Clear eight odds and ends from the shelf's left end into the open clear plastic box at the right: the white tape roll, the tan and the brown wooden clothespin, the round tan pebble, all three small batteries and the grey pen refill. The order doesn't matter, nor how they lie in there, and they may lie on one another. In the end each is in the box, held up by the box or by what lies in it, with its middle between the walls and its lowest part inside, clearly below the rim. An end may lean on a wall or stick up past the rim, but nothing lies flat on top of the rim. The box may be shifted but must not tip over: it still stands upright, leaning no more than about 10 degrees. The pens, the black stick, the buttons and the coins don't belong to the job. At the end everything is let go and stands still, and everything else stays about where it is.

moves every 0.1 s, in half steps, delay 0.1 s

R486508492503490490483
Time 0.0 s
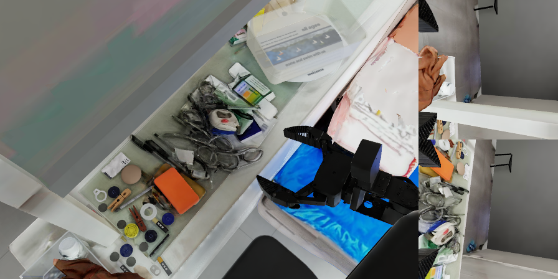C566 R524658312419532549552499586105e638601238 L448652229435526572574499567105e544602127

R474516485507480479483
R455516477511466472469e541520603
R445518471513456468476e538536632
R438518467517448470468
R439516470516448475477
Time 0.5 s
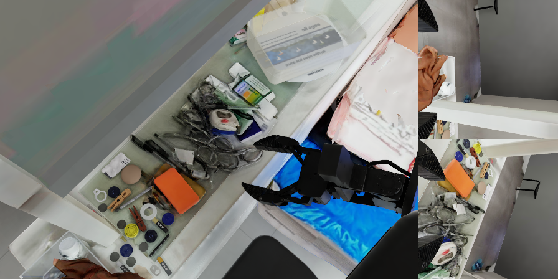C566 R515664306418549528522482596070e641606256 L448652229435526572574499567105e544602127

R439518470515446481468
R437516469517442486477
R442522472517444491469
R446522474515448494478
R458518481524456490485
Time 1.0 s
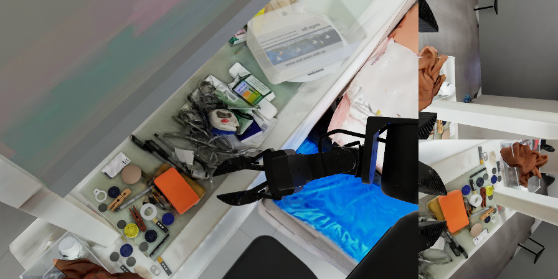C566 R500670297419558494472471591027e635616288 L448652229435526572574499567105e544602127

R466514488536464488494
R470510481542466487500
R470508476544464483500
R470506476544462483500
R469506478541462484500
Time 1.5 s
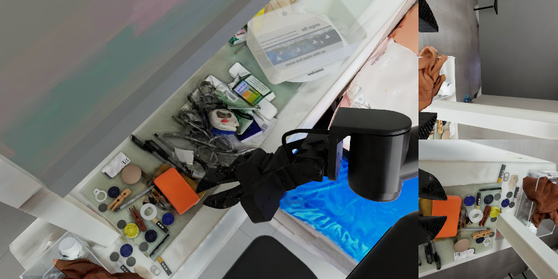C566 R494674294431572495441448561022e620620310 L448652229435526572574499567105e544602127

R471510479540460481500
R470512481540460481500
R468512480538458482500
R470512481536456481500
R468510487537456479500
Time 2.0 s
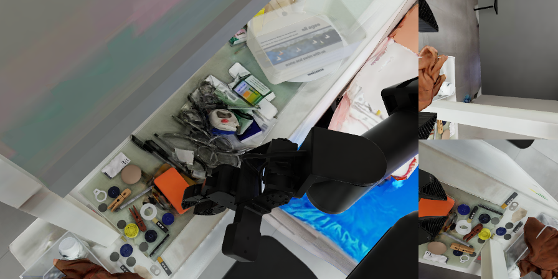C566 R487678289449586500415449510022e597626320 L448652229435526572574499567105e544602127

R468510487535456478500
R467510486532454479500
R467510489532454479500
R468508491530454480500
R467508489526452478500
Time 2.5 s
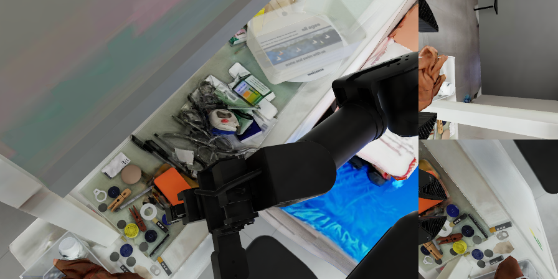C566 R481681284466594506413471461022e575627324 L448652229435526572574499567105e544602127

R468508491525452475500
R466506490524452474500
R468506491521452475500
R468508491520452477500
R479504497512474486500
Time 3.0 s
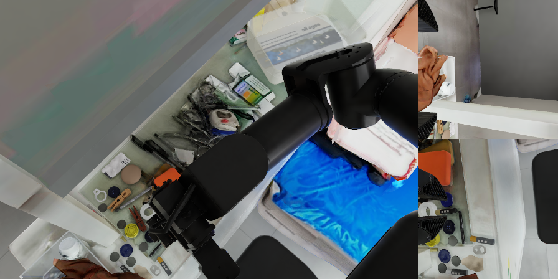C566 R475683281483598512432497427022e557623325 L448652229435526572574499567105e544602127

R489500503505494496500e474480506
Re493486508
R500500504
hold
hold
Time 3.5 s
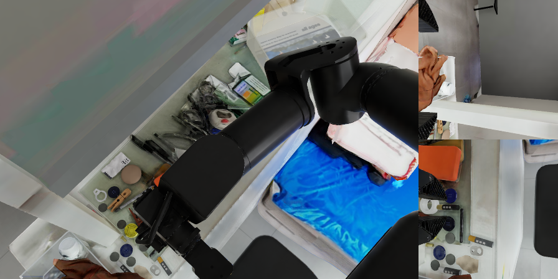C566 R474683281484598514434500425022e551620325 L448652229435526572574499567105e544602127

R500512504
R499524506
R501534507
R503538504
R503534502e498494503
R503528502e494490506
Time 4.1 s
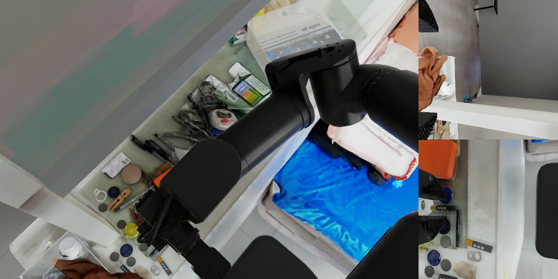C566 R473691281484598513434500425022e551621325 L448652229435526572574499567105e544602127

R500516504
R500510504
R499504502500502500490
R499502502500502500490
R500500500500502500493
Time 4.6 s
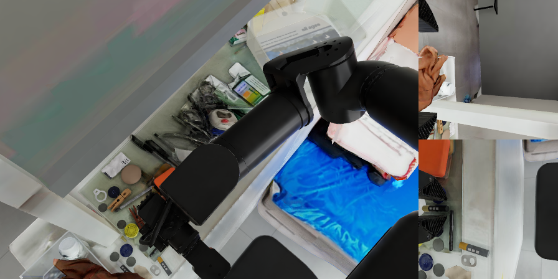C566 R473692282484598514434500425015e551620325 L448652229435526572574499567105e544602127

hold
hold
hold
hold
R500500500500500500487
R500500500500500500487
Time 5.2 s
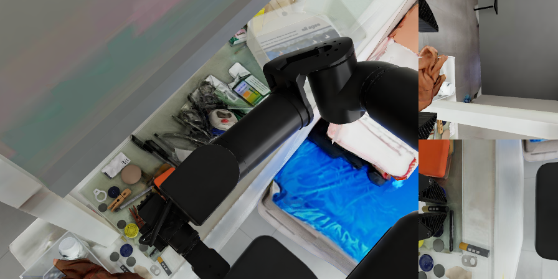C566 R474692282485598514433500426010e551620325 L448652229435526572574499567105e544602127

R500500500500500500491
R500500500500500500492
R500500500500500500492
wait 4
R504484500
R509466500
R510456503
R508452507
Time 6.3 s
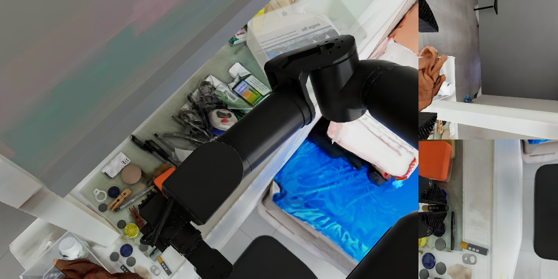C566 R475687282485598514433500425009e553618327 L448652229435526572574499567105e544602127

R521458528499504502492
R534464546498506503492e544462543
R554468579498510503492e575450554
R567464597501512503492
R577460612499514502492
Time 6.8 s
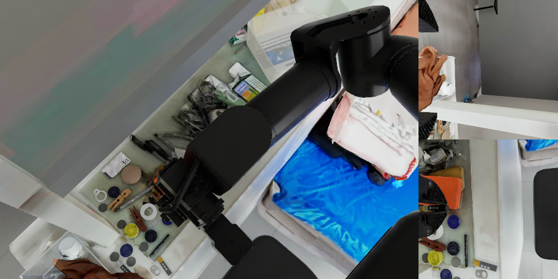C566 R488677298485598513428498431009e569608336 L448652229435526572574499567105e544602127

R577456608498514503492
R579452613500516504492
R582450608498514503492
R582450611498514503492
R581450612501516503492
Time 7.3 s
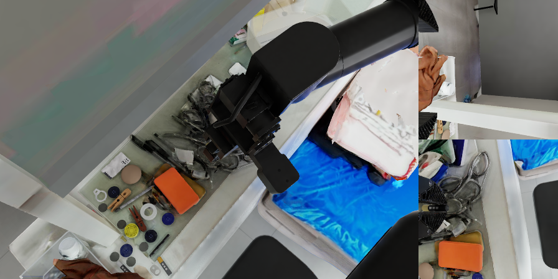C566 R509666324483598512420494440009e598591339 L448652229435526572574499567105e544602127

R583454613501520503492
R585458614501524503492
R588464616503532499492
R588470616504540497492
R589478614505542498492
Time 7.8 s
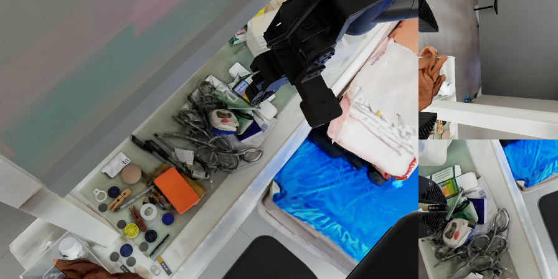C566 R528658349487598516409494459009e617576333 L448652229435526572574499567105e544602127

R591482615504542500492
R592488614504542500492
R592496614506542501492e524458477
R590512610506542501492e512464486
R594528610507542499492
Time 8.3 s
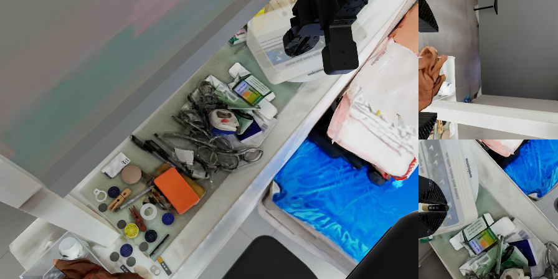C566 R550656378492597525400494494009e625569327 L448652229435526572574499567105e544602127

R577556596506538501492
R562574585506536501492
R537584553502526501492
R520582534500516500492
R508564518
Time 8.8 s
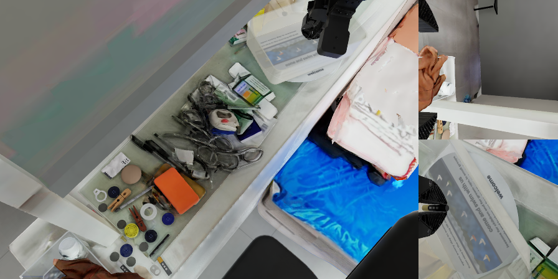C566 R562673397498595530402491520009e623571329 L448652229435526572574499567105e544602127

R504548509
R503526504500500500514
R502512501500500500513
R503502502500500500511
R502502501500500500505
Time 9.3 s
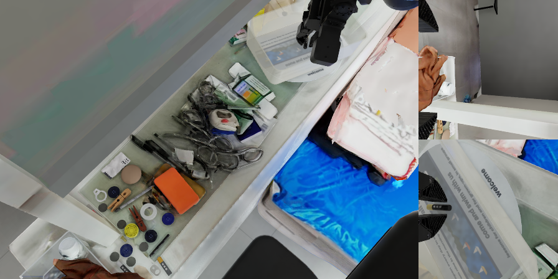C566 R562679398498595530402492521020e620575331 L448652229435526572574499567105e544602127

hold
hold
hold
R502484497
R501466494
R491434479497502501500
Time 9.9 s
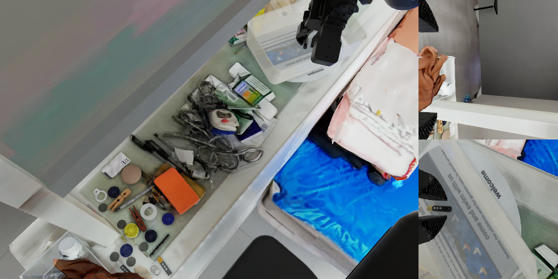C566 R563677397499595530402492521021e621574330 L448652229435526572574499567105e544602127

R480414466495504504500
R455414441492506507500
R439424420486508508500
R416450400483508509500
R411468397484508507500
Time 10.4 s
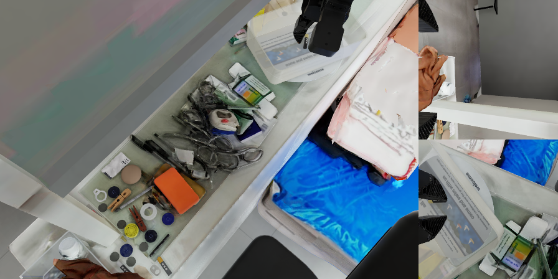C566 R550659377497598518405491530021e623570329 L448652229435526572574499567105e544602127

R403488386482508508500
R403496386482508508500
R407506384482508508500
R408510382482508508500
R413514382481508505500
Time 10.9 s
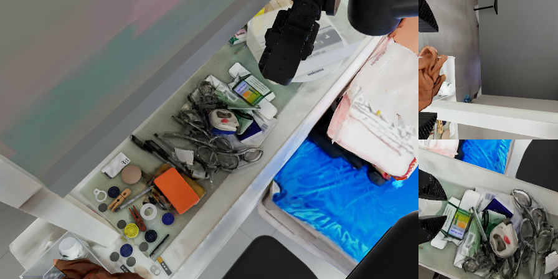C566 R529660352492600504409491540021e616578333 L448652229435526572574499567105e544602127

R413518382481508505500
R413522380488494505500e429596520
R417526378495480504500e423606510
R420534373503462504500
R424536377512448502500
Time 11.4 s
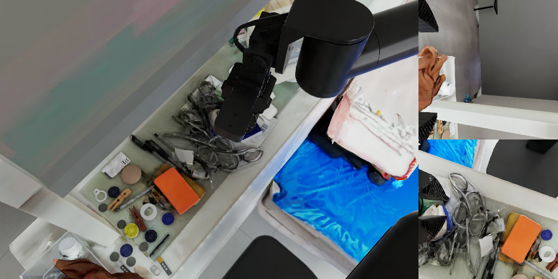C566 R506666321489599499404489526021e594600337 L448652229435526572574499567105e544602127

R426538374515440502500
R428538375516440500500
R431538378517442498500
R432538379518442496500
R437538380519442495500
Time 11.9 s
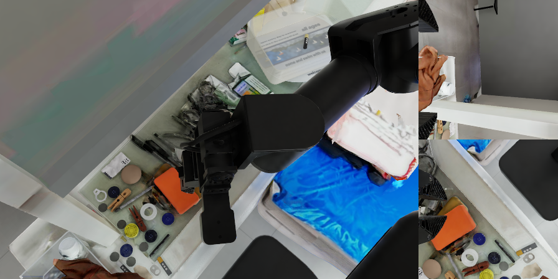C566 R488676290487599509404490473021e566614332 L448652229435526572574499567105e544602127

R440538379519442495500
R446534387517446494500e371500453
R454532398518452492500e377486449
R462522424514470496500
R474518440505488498500
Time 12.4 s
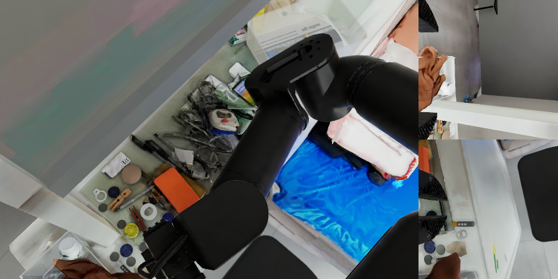C566 R477683265487598516421499439021e542616323 L448652229435526572574499567105e544602127

R488510473
R498504492e486492497
R503502504e494488503
hold
hold
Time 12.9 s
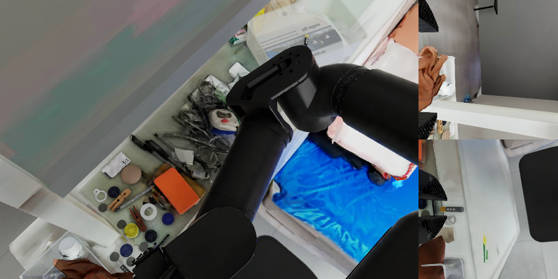C566 R476684262487598516421500438021e536616319 L448652229435526572574499567105e544602127

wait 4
R496512503
R495522504
R497532505
R500536504e494496499
R501532503e491492500
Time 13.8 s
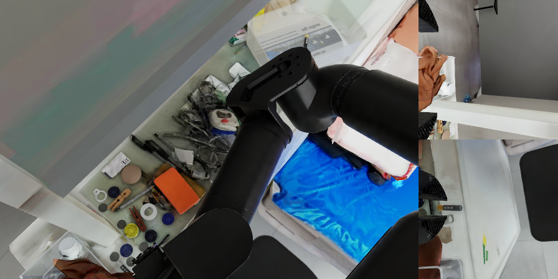C566 R475690262487598515421499438021e536617319 L448652229435526572574499567105e544602127

R499524506
R500516504
R501510503
R500506500500500500491
R500504500500500500491
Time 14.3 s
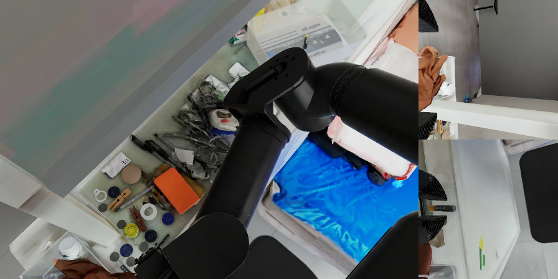C566 R474693263487598516421500438018e535616319 L448652229435526572574499567105e544602127

R502502501501500498493
hold
hold
hold
hold
R500502500500500500487
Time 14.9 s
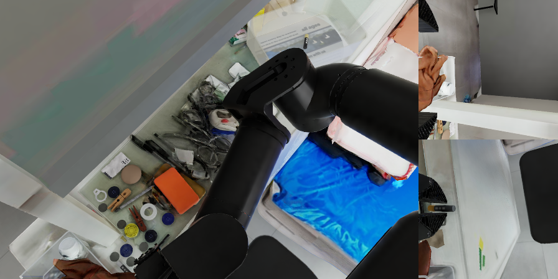C566 R474693263487598517421500438013e535616319 L448652229435526572574499567105e544602127

R501502498500500500487
R501502498500500500491
R500502500500500500491
R500502500500500500491
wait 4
R498484503
R494466506
R489452508
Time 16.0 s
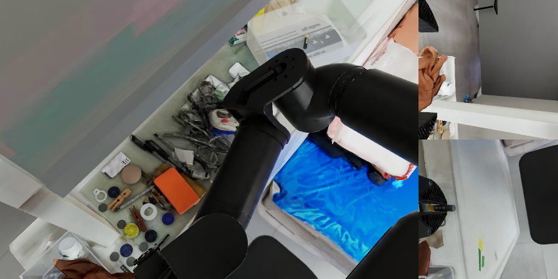C566 R475691263488598517421501438009e535615320 L448652229435526572574499567105e544602127

R487450511
R500456532500500504491
R509460553e524454550
R528464585500502504491e555444570
R536460607501502507491
